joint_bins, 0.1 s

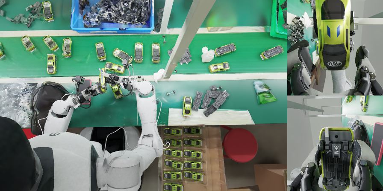R joints -76 -66 81 -82 23 -5 65, 434 -97 173, 36 93 0, 0 0 -100, 58. L joints 94 -99 -75 -95 10 -7 -47, 376 -83 173, 50 -86 0, 0 0 100, 77. Camera 170 -316 1092, 15 0 -99, -2 -100 0

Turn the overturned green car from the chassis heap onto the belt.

128 128 128 128 128 128 128 35 127 128 129 129 128 128 130 157
